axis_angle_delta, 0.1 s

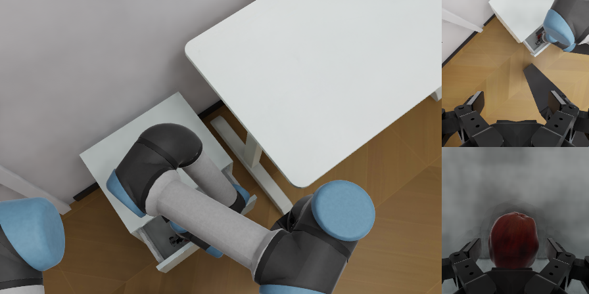R 252 -8 -444, -1 -1 -100, 0 -100 1, 85. L 324 253 397, -3 -1 -100, -65 -76 2, 85. Camera 14 25 1074, 27 -20 -94, -59 -81 0

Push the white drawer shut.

right position: 0.3 0.1 6.6; rotation: 0.36 -0.93 -0.13 0.3; gripper: 8.5
left position: 0.0 0.0 0.0
